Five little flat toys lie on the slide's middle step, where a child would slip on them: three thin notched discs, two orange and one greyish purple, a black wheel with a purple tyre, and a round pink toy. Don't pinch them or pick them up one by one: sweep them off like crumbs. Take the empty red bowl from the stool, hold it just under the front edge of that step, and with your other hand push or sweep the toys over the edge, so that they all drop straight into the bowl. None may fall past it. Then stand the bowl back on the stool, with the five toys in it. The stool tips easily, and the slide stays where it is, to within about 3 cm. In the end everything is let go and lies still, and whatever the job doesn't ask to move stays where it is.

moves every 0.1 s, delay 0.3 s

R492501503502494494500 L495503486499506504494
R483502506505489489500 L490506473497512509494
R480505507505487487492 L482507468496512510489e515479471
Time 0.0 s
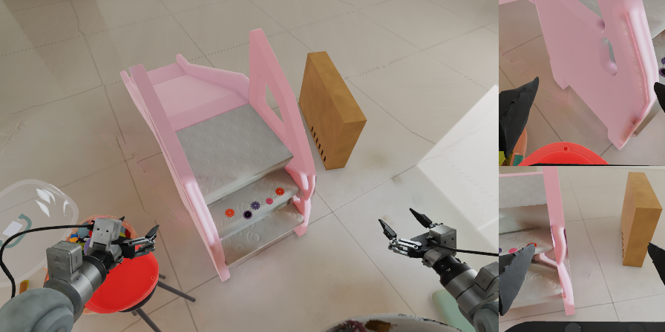C554 R594665332468526591594501533092e616676179 L433664325518556581598499478093e390623175

R480507506504487487492e534477509 L483506469497513510492e514470475
R480506506505486487490e534477512 L483508468496513511488
R481508506504486486494 L483508469496513511492
R481507506504487486493 L484507469497513510488e513478483
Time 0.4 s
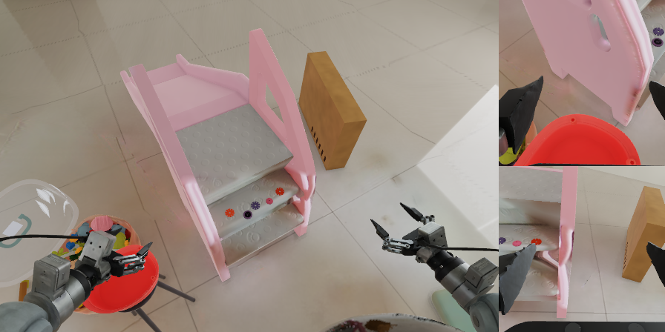C554 R586665334457524587586482548087e624671182 L430666312526562574591511459083e395619167

R480504507506487487495 L483508469497513510492e513480485
R480505506506487487492 L484510468496513511488
R481506506505487487494 L485510469496513510492
R480505506505486487492 L485511469496513510488
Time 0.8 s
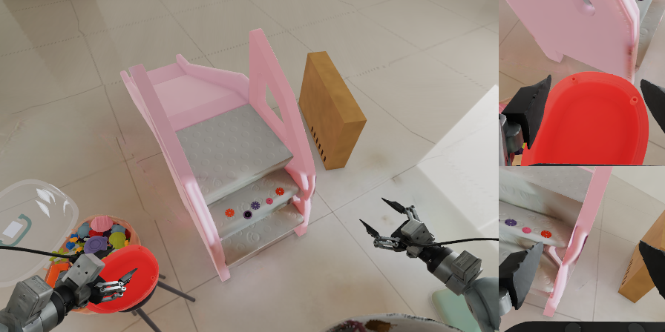C554 R578667336446527580570462560078e635664189 L425670299530571564578520441071e401610160

R481505506505487487495 L485511470497513510492e510509489
R490504504503493492500 L491506483498507506495e506519492
R490503503502493493495 L493506488499506504492
R489504503503492492500 L494509484498508506493
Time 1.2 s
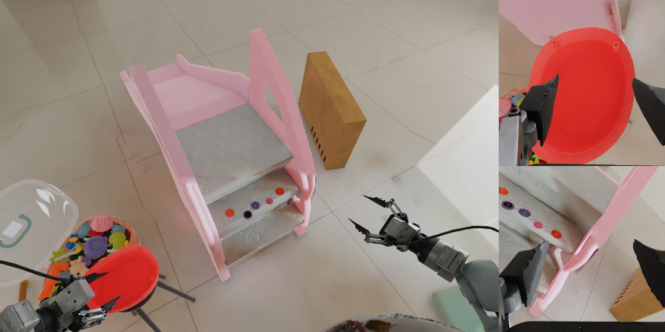C554 R570669338437531571549445568070e643659198 L420675285531579553560527425058e405607156

R489502504504492492500 L492510482498507506495
R493502502502495495500 L496506488499505503500e504510495
R494502502501496495500 L498508493499504503493e500513499
R494502502502495495500 L498509497499504503493
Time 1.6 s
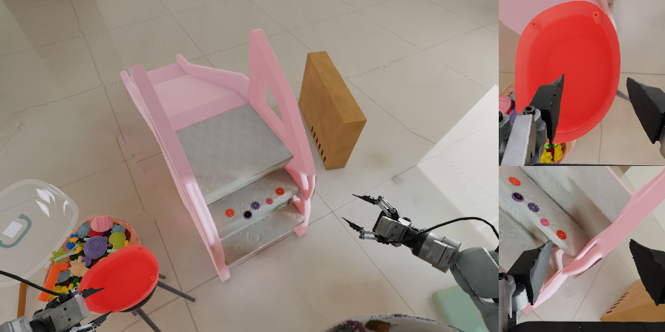C554 R565670339433535566536438569065e648654205 L418678279530582548550529419051e407610154

R494502502502495496500 L500509497499504503495
R496502502501497496500 L500507497499504502500
R496502502501497496500 L501507497499504502500
R496501501501497497500 L500507497499503502500e498507501
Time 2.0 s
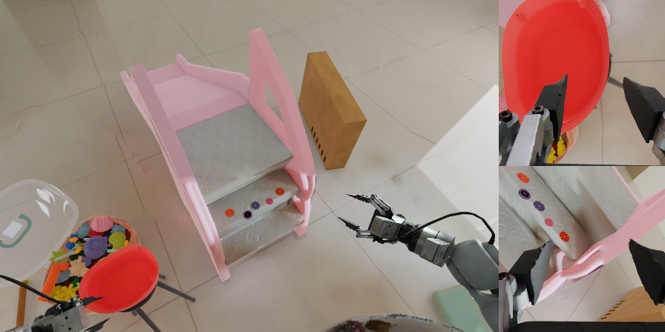C554 R563671339432537563528434570065e650651209 L417681277529585545544530415046e408612153

R497501501501497497500 L500507496499503502500e499508500
R497501502502497497500 L501505498500503502500
R498501502 L501503499
L502501500
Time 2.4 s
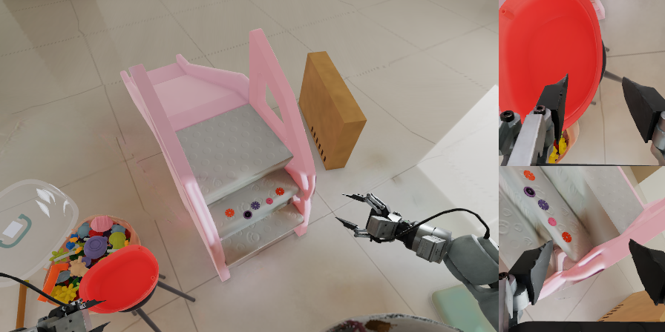C554 R561672340431539561523432570065e652649212 L417684275528586542540530413045e407612154

hold
hold
hold
hold
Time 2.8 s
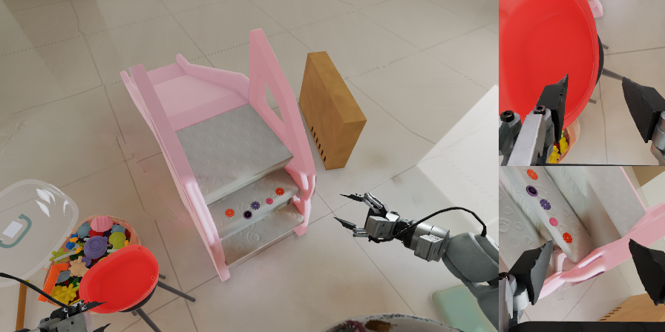C554 R560672340430539560520431569065e653646215 L417685275528586542538530412045e406613154

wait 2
R493502501502495495492 L505513505500500500495
R485504503504490490492 L511526510500500500495
R489503503503493492494 L511521506
R488504503503492491494 L509519505499500499494
R483506503504488488495 L507523509499500500495
R481505504506486486493 L507520506499500500493
R480506504506487487495 L503512503499500500495
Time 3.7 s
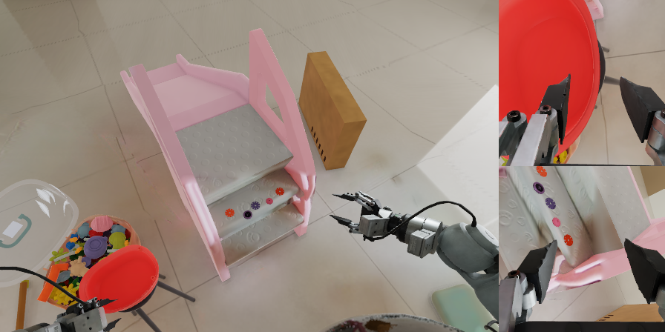C554 R555674341429545554503426567057e655643223 L420693279528586543538531413040e403613158

R478505504505487488493 L500506501499499500464
R478504504505487488495 L499503500499499500466
R478504505506487488493 L498501499500500500476
R478505504506486488495 L499501499500500500495e501505499
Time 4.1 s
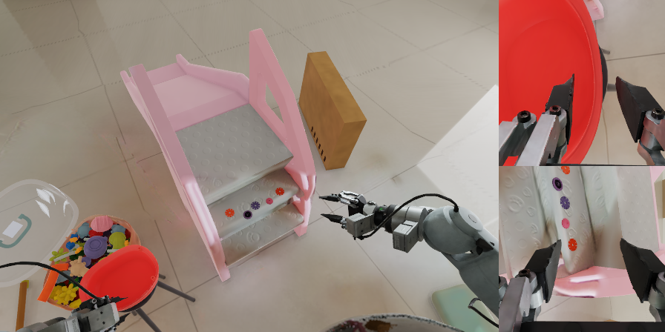C554 R547677342430557543472422556048e651647237 L423699281528586542538530412015e400613161

R478505503505486488492 L498501499e501505499
R479505504505487488494 L498501500
R480505503505488489493 L498498499
R483505502504490490495 L498495499
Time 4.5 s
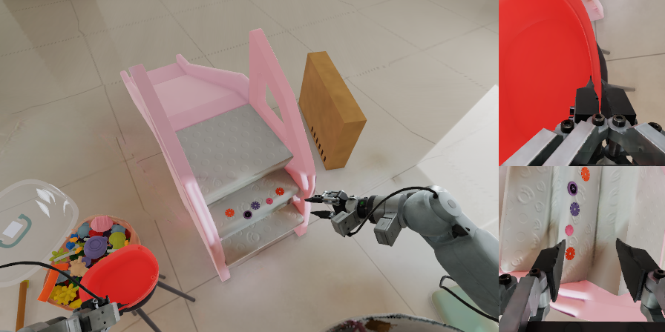C554 R540680343433565536451425544041e646654248 L423699281528586542537530412004e400614161

R486504502503492492500 L499493500
R491501501502495496500 L500495502
R493502500501496497495 L500494502
R494503500502496496500 L501492501
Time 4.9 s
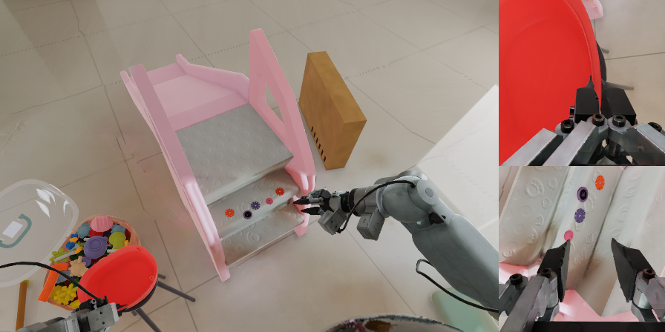C554 R534682344438572531435431530034e640657258 L422698280528587541538530412004e400614161

R492503500502495495500e497494512 L501491502
R493503500501495495500e498491513 L501491502
R494502501502496495500 L501491501
R494503501502496496500 L501492501
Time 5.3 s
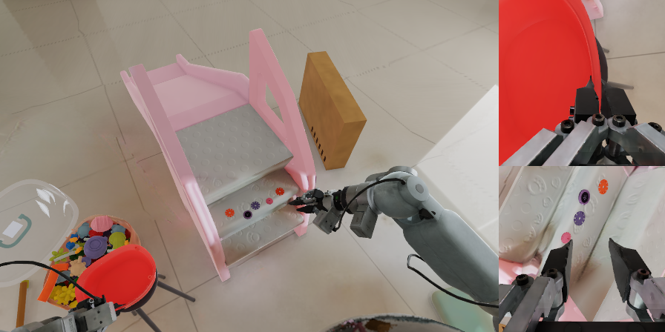C554 R531683344440574530430433524030e637657263 L422696280528587541538529412004e401614160

R494502499501497498500 L502494502
R497501499 L502496502
R499500499e501496501 L502498501
Re502496501 L502498501
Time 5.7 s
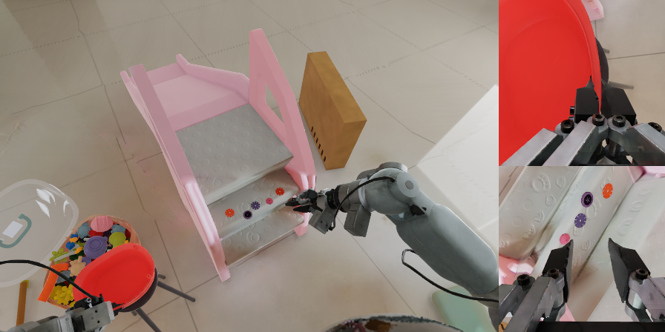C554 R529684344442577529425437519030e636656266 L422694280528587541538529412004e401614160

L501498501
hold
hold
hold
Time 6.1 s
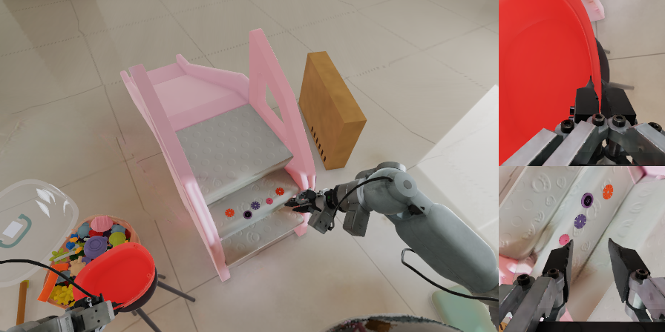C554 R529684344443577528425437519030e636655267 L422693281528587541538530412004e401615160

hold
R493503500501495495500 L515499496500507500497
R487506501503491491500 L530498492500514500497
R488503503503492493500 L526498494500511500497
R490505503503492493500e495486518 L525500495500511500497
R488507504505491490500e493481523 L531501495500514500497
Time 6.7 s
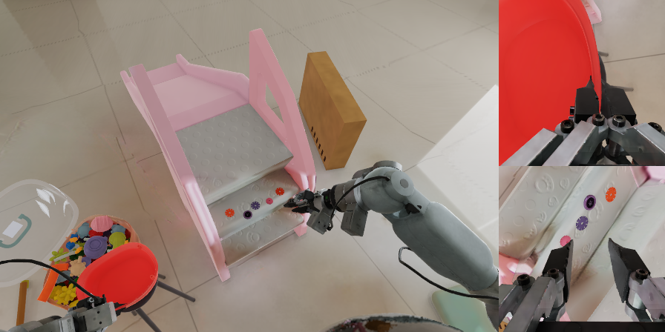C554 R526685344446580527420441512030e634654270 L428692280532586539529530409004e400615161

R490504502504493492500 L526501496499511500497
R490504501503493493495 L526503497499510500497
R491505503503492492495 L531505499500512500497
R489505502503492493500e494478519 L532504499500511499497
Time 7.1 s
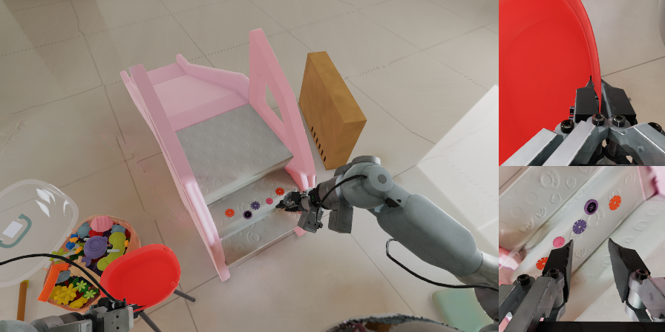C554 R522687344451584525414450500030e630650278 L438692278538586534515530406004e397615165

R490505503503493493500e496473519 L531505500499509499497
R494505504504493491500 L533507503499509500497
R491505502503493491500 L534508502499510500497
R490505502503493492500e489480518 L534509503500508500497
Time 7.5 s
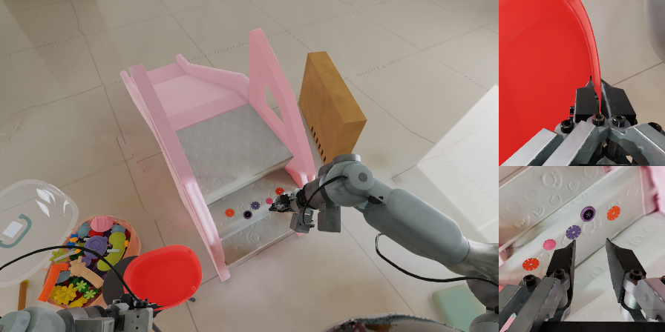C554 R518689344457587525410459489025e626646285 L450693279542586528501530405004e391615173

R490505503503492493500e491475517 L534510505500506500497
R492504504503493492500 L534510504499506500497
R491505502503493493494 L533511506499505500497
R491504502503493493494e488479514 L533513508499503500497
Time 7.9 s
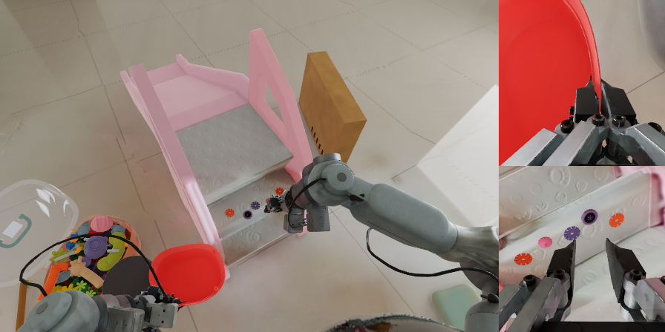C554 R514691345465590525407470477025e622639291 L464697282545586523491531405004e384615188

R492505502503493493500e488473515 L534514507499503499497
R492503504504493492500 L532515507
R492505502503493492500 L530517509499500500497
R492505502503494493500e485478513 L527516509
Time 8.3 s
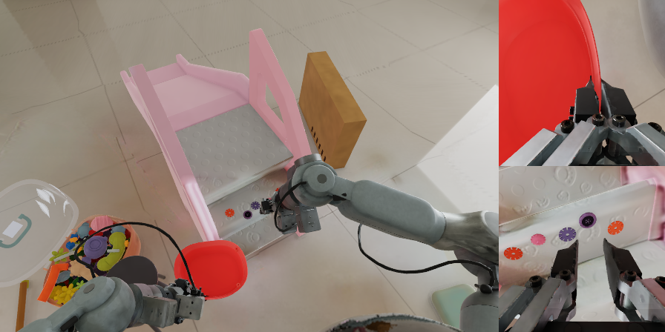C554 R510693345471592526408480467020e616632296 L477701286547586521485531406004e380616208

R493504503503494494500e486472512 L527517509499498500497
R494503504503494493500 L527518512499496500497
R493504503503494493500 L526519510499497501497
R493504503503495494500e484479509 L525521512499496501497e516501551
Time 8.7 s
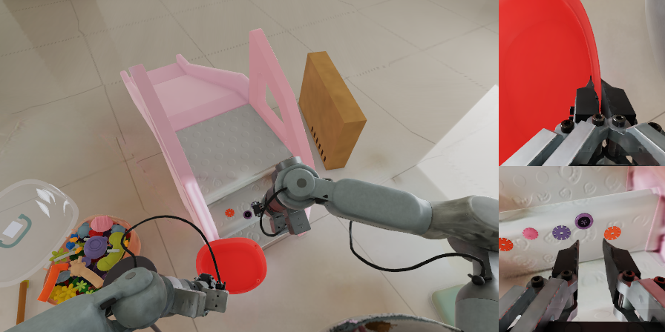C554 R506695345477593527410490458020e610625301 L489706291547586521487531406004e380617229

R494504502502495494500e484474508 L525522513499495500497e519500552
R495502504503495494500 L522522515500495501497
R494503503503495495495 L521524515500493501497
R494503502502495495495e485481506 L521526515500493500497
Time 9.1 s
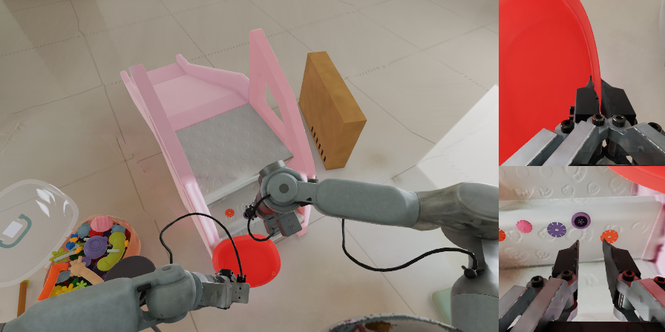C554 R503696345483594529413500450020e604618305 L501714296546586523493530405004e385621249

R495503502502496495500e484476505 L521525515500493500497e527509539
R496501504502496495500 L518527517500492501497e529506538
R497502503502496496500 L515528518500492501497
R497502503502497497500 L511528515499492501497
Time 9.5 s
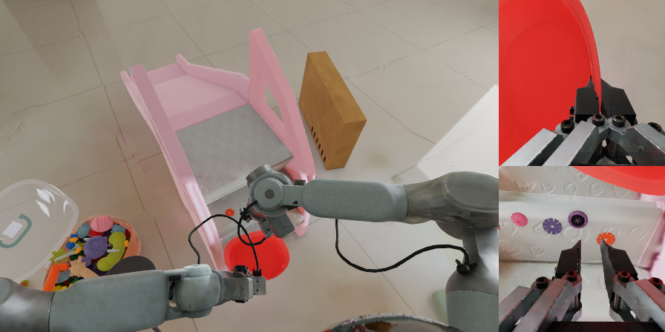C554 R500698345487594531417507444015e598612307 L510723303544586528503529404004e393626264

R498501501e491483501 L506517510500495501497e517502518
Re492480500 L504513509500496500497e516495518
R502498504 L503514509501496501497
R501500502 L502517509500496501497
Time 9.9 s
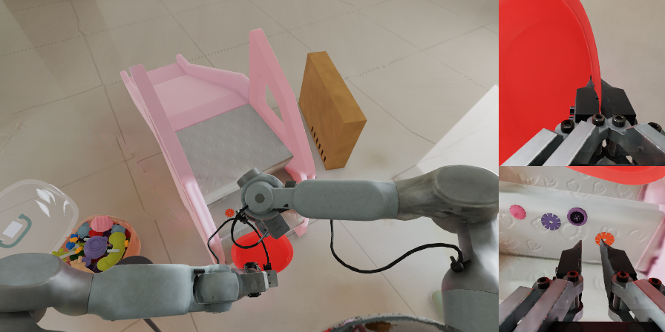C554 R499699345489594532420511441015e594608308 L516732309540586532513529405004e402631275

L503514505499497500497e514497513
R500499502e495486499 L502510507500497500497e515491515
Re495484499 L500508506501498501497
R501498502 L499508505501498501497
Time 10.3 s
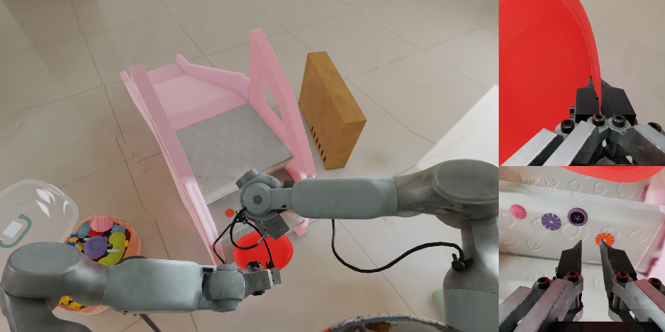C554 R499699345490594533420512441015e593604308 L517737311539586533518528406004e406630280

R500501500 L501508504500498501497e513492512
L502508503500498500497e517487515
Re495487499 L500507506501498501497
Re494485499 L497506503
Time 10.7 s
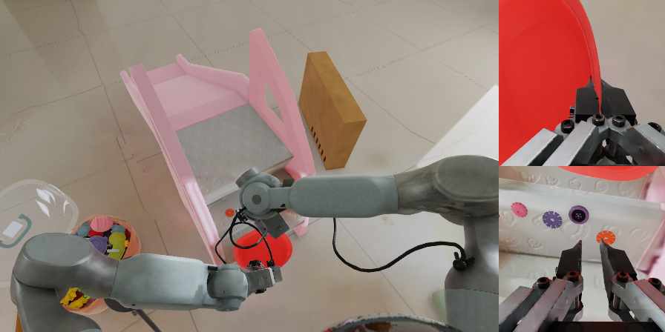C554 R499698346490594533420512441015e592601307 L518740312537586534520529406004e410629284

R501498502 L499503501e508491506
Le507491506
L499501502
L498501502
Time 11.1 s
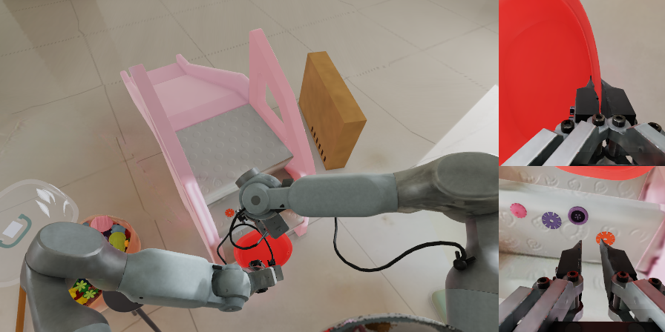C554 R499699346490594533420512441015e591599307 L518741313536586536522529407004e414626287

L499501501
hold
hold
hold
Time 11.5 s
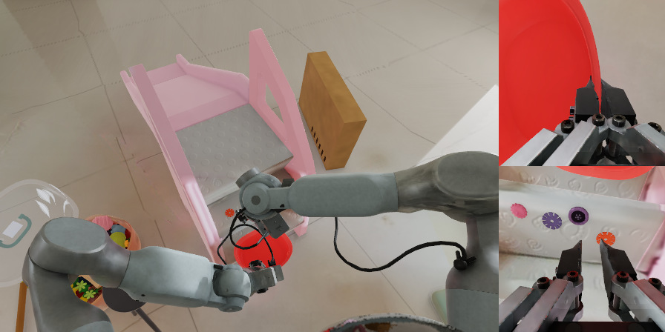C554 R499699346490594533420512441015e591598307 L518741314536586536522530407004e415624288

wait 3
R491508508502498503500 L498500502
R482517517503495506500 L496500504
R486518512501496504500 L497500504e508483507
R487518512502497504500 L497500505e511479509
R481520517504495506500 L496500505500502500497
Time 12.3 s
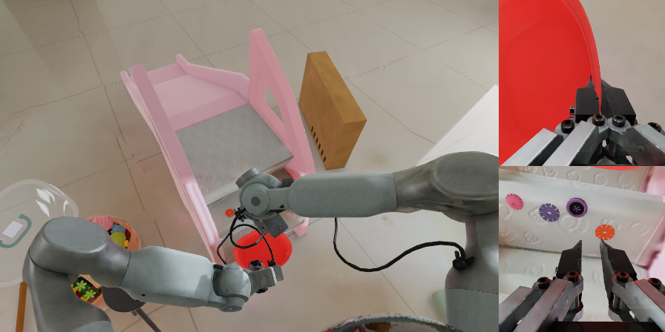C554 R495701349484592535422510438015e590600308 L517742314536586536522530407004e416623289

R487519512501497505500e494509502 L495500504
R489518511501497504500e493506502 L496500504
R486515516503496504500 L497500504e506491504
R488518513502497504500 L497500504e507489504
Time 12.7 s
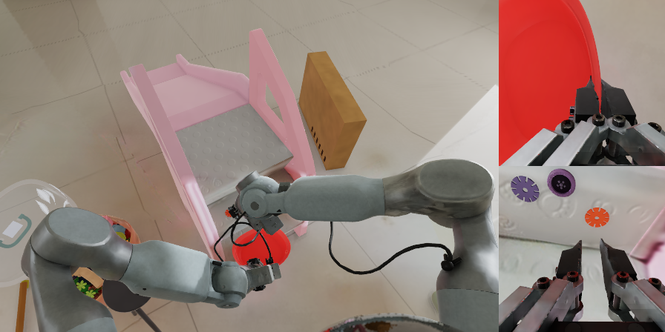C554 R488708355474589537425506434015e588607309 L516742316537586535521529407004e419618291

R494512507501498503500 L498499503
R496510505501498502500 L499500502
R494509506501498502500 L499500502
R495511506501499502500 L499500502
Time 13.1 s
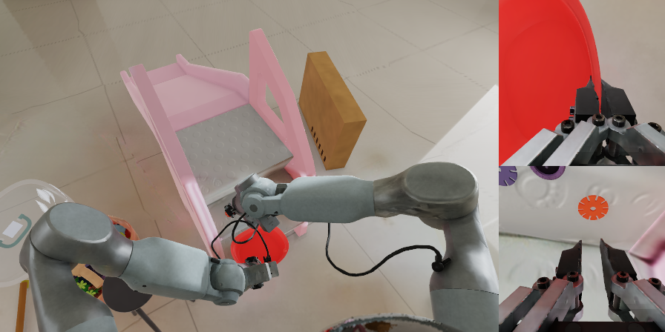C554 R483713359468587538428504431015e587610309 L515742317536586535521529407004e419616292

R495509505501499502500 L499499502
R496508503 Le504494503
R497507503500499501500 L499500502e505493503
R496506503501499502500
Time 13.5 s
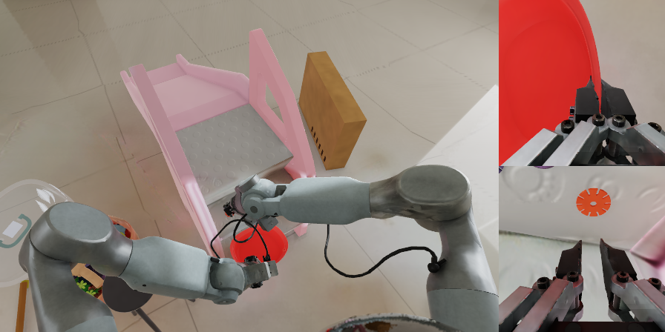C554 R481715362465585539429503429015e586613310 L514742317536586535521529407004e420615292

R498507503 L499500501
R497508502500499501500 L500499501
R498505501
R501503500
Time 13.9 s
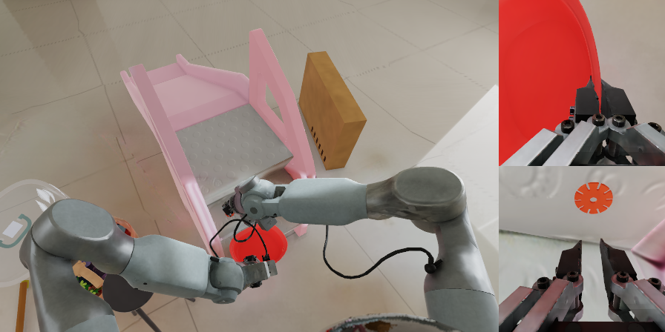C554 R479717364463584540430503429015e585614310 L514742317536586535521529407004e421614292

R501502499
R500502499
R500502499
hold
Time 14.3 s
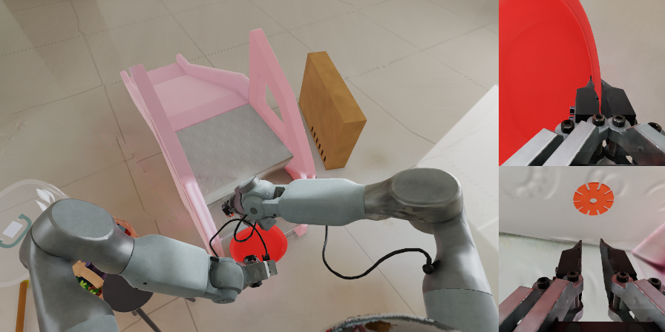C554 R478718364462583540431502428015e585615310 L514742318537586535521529407004e421614292

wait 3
R500505501
R499509502
R498510500
R498509500501500501500
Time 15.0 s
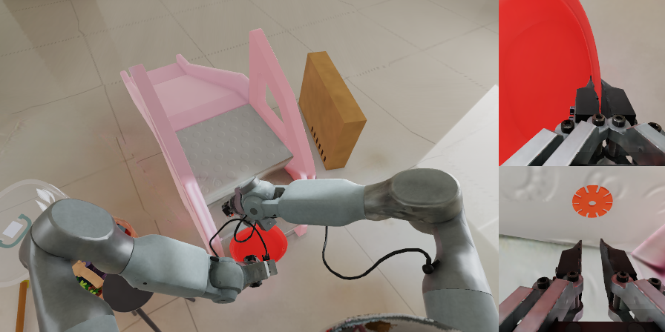C554 R479719364462583540431502428015e585616310 L514742318537586535521529407004e421614292

R498507500e502513499
R500509498e502513499
R501508499
R502506501
